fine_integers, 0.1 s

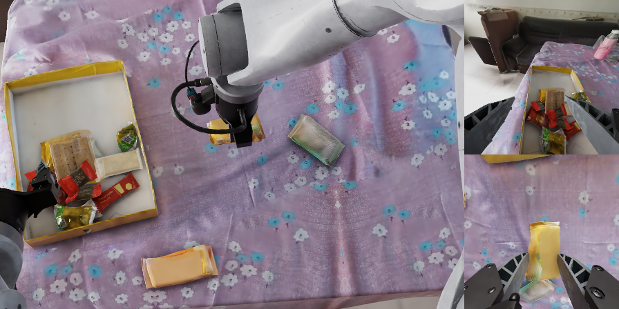R 418 -163 73, 0 0 -100, 96 -28 0, 38. L 452 186 168, 80 -15 -58, -16 -99 4, 83. Camera 100 2 825, 34 -17 -93, -44 -90 0
41768,-16295,7282,-25131,-18782,37,3768,45217,18600,16797,26969,-1860,13757,8260

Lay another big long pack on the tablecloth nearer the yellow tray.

44130,-14674,7011,-26527,-16793,35,3260,45217,18600,16797,26969,-1859,13757,8260
